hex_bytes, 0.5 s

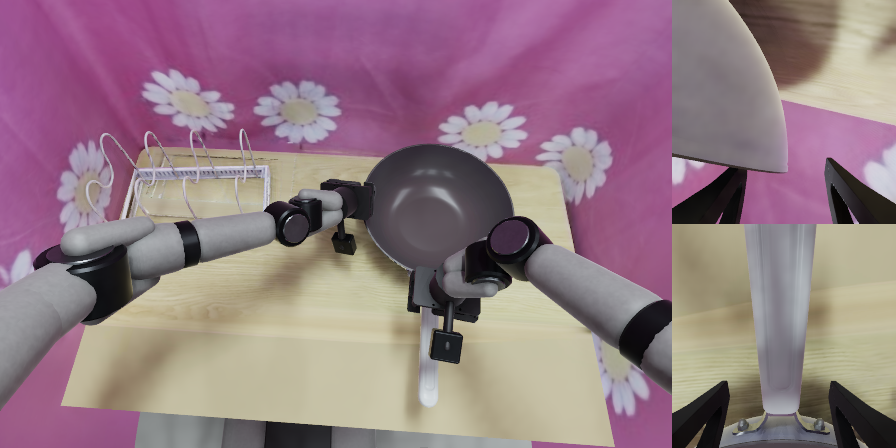R 172 691 177, -2 100 -8, -98 0 18, 62. L 55 721 437, 43 63 65, -90 31 30, 49. Camera 820, 0 90 45, 100 0 0

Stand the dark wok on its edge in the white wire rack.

7FA8038758018048074C680B80088B800800800730
